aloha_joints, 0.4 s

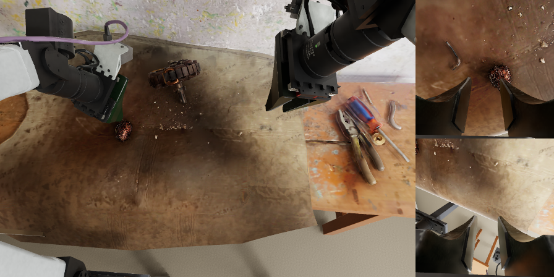R joints 13 94 85 -60 -19 9, 317 -97 183, 26 39 -89, 17 -92 -35, 29. L joints 8 98 63 -30 15 33, 367 255 64, 44 -20 -88, -47 -88 -4, 42. Camera 54 -6 550, 46 6 -89, 6 -100 -4
[0.131, 1.708, 1.093, -0.520, 0.258, 0.579, 0.48, 0.226, 1.636, 1.481, -1.053, -0.330, 0.161, 0.34]

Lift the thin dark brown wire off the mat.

[0.189, 1.881, 1.350, -0.826, 0.332, 1.053, 0.36, 0.226, 1.636, 1.481, -1.053, -0.330, 0.161, 0.34]
